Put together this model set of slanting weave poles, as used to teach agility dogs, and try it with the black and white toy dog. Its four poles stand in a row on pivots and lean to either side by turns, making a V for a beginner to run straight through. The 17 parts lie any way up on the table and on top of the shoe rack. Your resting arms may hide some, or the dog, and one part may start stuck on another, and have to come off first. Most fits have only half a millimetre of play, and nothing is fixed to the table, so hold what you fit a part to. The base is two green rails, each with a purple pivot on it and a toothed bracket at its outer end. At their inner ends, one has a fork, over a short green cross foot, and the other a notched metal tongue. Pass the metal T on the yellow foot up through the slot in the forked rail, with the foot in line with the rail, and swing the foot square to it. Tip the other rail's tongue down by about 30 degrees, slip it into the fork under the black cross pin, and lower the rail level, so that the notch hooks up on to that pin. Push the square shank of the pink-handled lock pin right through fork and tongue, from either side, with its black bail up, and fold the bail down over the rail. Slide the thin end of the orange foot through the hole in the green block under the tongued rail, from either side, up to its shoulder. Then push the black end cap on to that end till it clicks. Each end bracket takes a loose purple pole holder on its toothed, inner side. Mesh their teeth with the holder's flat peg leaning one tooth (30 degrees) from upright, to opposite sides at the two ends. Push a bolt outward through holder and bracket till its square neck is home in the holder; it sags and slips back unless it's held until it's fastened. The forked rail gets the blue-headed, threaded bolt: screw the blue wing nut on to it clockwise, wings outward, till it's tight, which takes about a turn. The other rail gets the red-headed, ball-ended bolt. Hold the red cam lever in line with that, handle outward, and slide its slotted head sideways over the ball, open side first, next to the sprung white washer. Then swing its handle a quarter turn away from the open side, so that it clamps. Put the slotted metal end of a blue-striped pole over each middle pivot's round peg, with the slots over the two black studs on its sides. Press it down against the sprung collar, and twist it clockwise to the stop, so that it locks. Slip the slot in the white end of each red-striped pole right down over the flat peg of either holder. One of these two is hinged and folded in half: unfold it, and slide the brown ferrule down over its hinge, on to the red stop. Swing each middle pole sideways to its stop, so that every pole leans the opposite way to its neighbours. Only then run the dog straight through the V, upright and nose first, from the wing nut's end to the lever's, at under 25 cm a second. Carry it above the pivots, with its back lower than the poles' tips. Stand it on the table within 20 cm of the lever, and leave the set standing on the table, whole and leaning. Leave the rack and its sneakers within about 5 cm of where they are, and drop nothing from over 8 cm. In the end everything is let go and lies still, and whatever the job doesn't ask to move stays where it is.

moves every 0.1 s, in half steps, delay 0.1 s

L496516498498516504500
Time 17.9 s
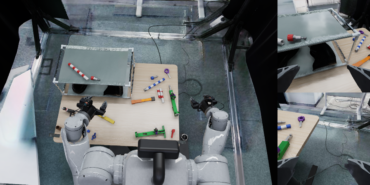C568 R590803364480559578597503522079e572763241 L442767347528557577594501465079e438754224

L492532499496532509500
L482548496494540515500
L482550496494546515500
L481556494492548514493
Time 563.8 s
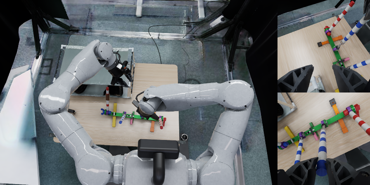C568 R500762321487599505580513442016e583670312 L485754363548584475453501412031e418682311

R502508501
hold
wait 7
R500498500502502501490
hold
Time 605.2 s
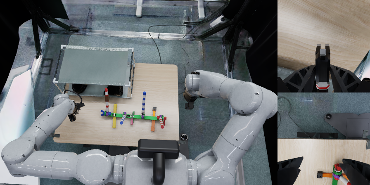C568 R566777347501600499494499400064e588653301 L401802344496597525401500484020e389696262

R548488519 L532478501503562499490
R526492511 L532480501501562498490
R511496505 L532478501501562498490
R501498503 L528478501502560501490
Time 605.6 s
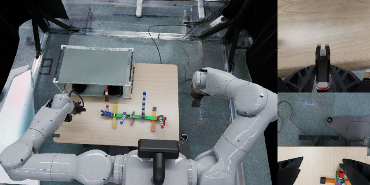C568 R572776349501600499493499400064e591652299 L408799343509597524405501531020e389696260

R501498503 L527478503502562501490
R501498503 L529478504503562499490
R501498503 L529478504503562499490
R501498503 L527480503503560499490
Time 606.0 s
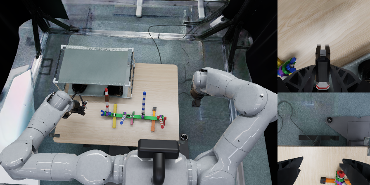C568 R572776349501600499493499400064e591652299 L414795342519597518429501570020e389696261

L526480505502558501490
L524482504502552501490
L524482504503550499490
L522484505503548499490
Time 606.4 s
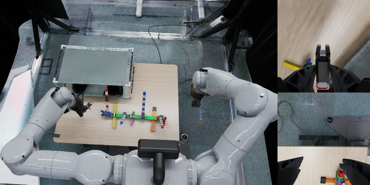C568 R572776349501600499493499400064e591652299 L419792342525596509462501593020e389695265

L522484505502546501490
L520484504502544501490e504512517
L518484504502540501490e504514515
L516490503501536498490
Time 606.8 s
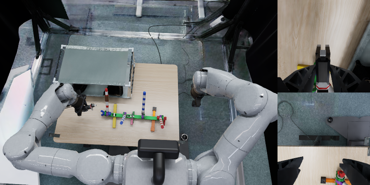C568 R572776349501600499493499400064e591652299 L423789342526596502493500600020e390696269

L517492501501532498490
L507494503502518501490
L503496503
L500496504
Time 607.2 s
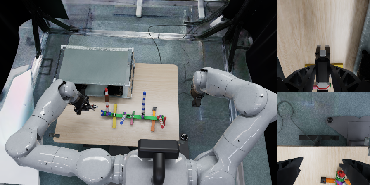C568 R572776349501600499493499400064e591652299 L425789342527596498507500600020e391697272

L500496504
L500496504
L501496503
L501496503
L500496504
L500496504
L500496504
L500498504
L500498504
L499498502
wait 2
L529498499
L558496497
L552496496
L554498497
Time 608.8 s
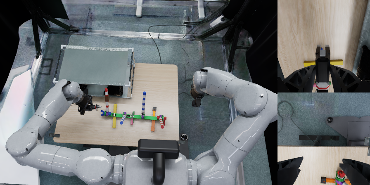C568 R572776349501600499493499400064e591652299 L433788341526596498508500600020e391697273

L563498497
L553498495
L551498494
L563500495
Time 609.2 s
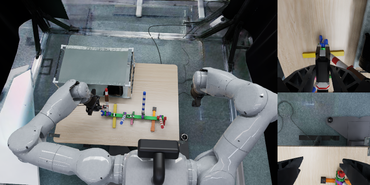C568 R572776349501600499493499400064e591652299 L442788341526597499507500600020e392698276

L554498495
L551498494
L561498496
L553498493
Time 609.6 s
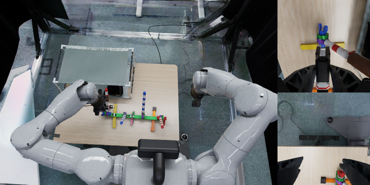C568 R572776349501600499493499400064e591652299 L454788340526597499507500600020e393699280

L551500494
L561500494
L552498492
L551498494
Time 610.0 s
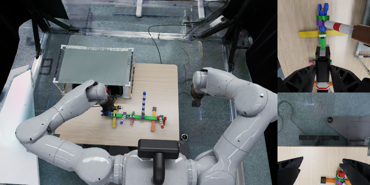C568 R572776349501600499493499400064e591652299 L464788339527596498508500600020e396700285

L561500494
L553498493
L549500493
L561500494
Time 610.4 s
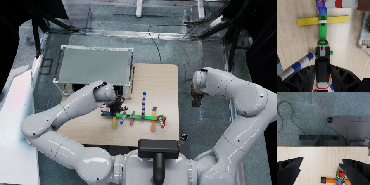C568 R572776349501600499493499400064e591652299 L473788339526597499507499600020e399701290

L552498492
L549498493
L561500496
L551498494e523498532
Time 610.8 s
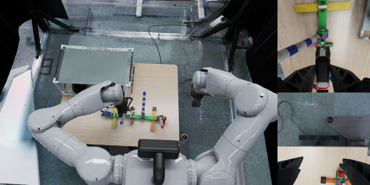C568 R572776349501600499493499400064e591652299 L485788338526596499507499600020e403703296

L549498493e526498531
L559500495
L548500495
L547500497
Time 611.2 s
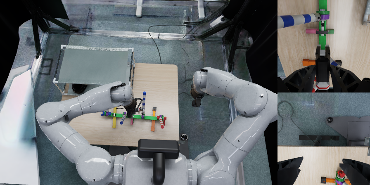C568 R572776349501600499493499400064e591652299 L495787336527596498508500600020e409705303

L559502495
L549500493
L548500495e534496528
L560500498e545496537
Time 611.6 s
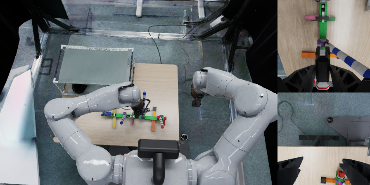C568 R572776349501600499493499400064e591652299 L505788336527596498507500600020e416707308

L544500495
L543500497
L558500497
L551500494e541494527
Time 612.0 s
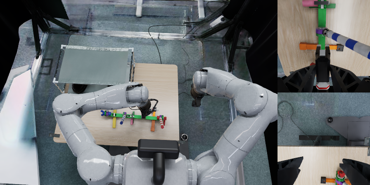C568 R572776349501600499493499400064e591652299 L517787335527596498508500600020e424706314

L547500497e543482527
L555502498
L543500497
L542502499e545484522
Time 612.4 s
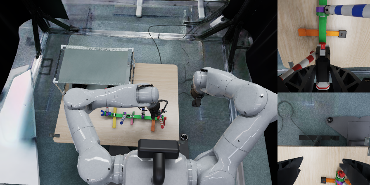C568 R572776349501600499493499400064e591652299 L527787334527596498508500600020e434705319

L557502499e561478525
L545500498
L537502501
L544502500
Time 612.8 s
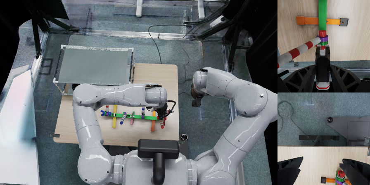C568 R572776349501600499493499400064e591652299 L535787334526596499508499600020e443702323

L551500494e553478514
L527500499e535466511
L515502505
L518502504
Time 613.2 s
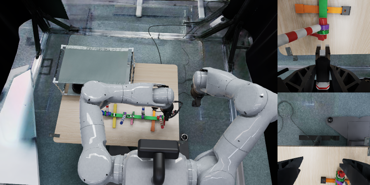C568 R572776349501600499493499400064e591652299 L543787333527596498508500600020e450700325

L522500499
L518500499e529468504
L516500498e531458505
L508500506
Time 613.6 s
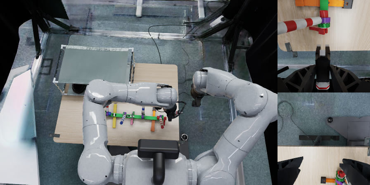C568 R572776349501600499493499400064e591652299 L547787332527596498508500600020e455697325

L507502505
L509502500
L509502500e526464500
L509502500e530456500
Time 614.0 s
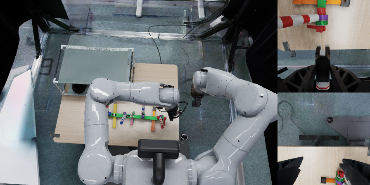C568 R572776349501600499493499400064e591652299 L550787331528596497508501600020e458693326

L498500510
L495502507
hold
hold
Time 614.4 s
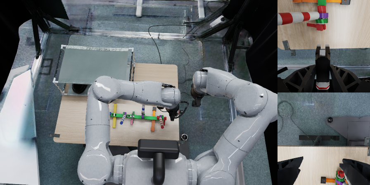C568 R572776349501600499493499400064e591652299 L550787332527596498508500600020e462690326

hold
L499526513
L499552528
L495562533
L495562533e531516498
L495562533e534516497
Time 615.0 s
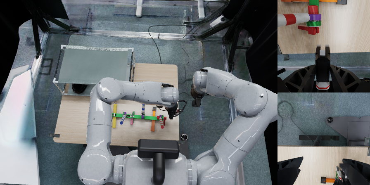C568 R572776349501600499493499400064e591652299 L550798338528596498508500600020e465694325

L490558533
L492536523
L498528514
L500528515
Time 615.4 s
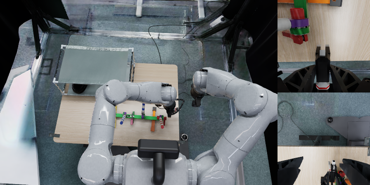C568 R572776349501600499493499400064e591652299 L549806343527596498508500600020e469697325

L496530514
L497526512
L498520510
L499516508501500503490
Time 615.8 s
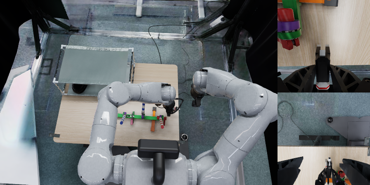C568 R572776349501600499493499400064e591652299 L549810345527596498508500600020e471700324

L499514506
L498512504
L498512505
L498512505
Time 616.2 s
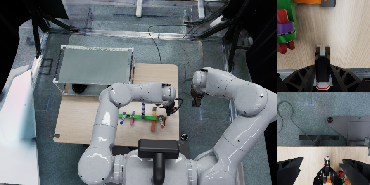C568 R572776349501600499493499400064e591652299 L549813346526597499508499600020e472702324

L498510504
L499506502
hold
hold
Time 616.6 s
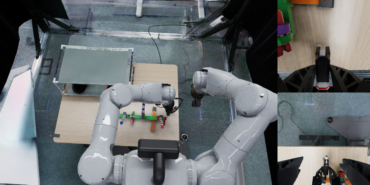C568 R572776349501600499493499400064e591652299 L549814347526597499508499600020e473703324

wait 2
L500512500
L500518500
L498520499
L498516499
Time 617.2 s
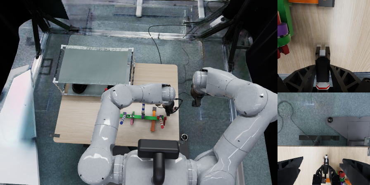C568 R572776349501600499493499400064e591652299 L549817347526597499508499600020e474704323

L498514499498500499490
L500512500
L499512502
L500512500
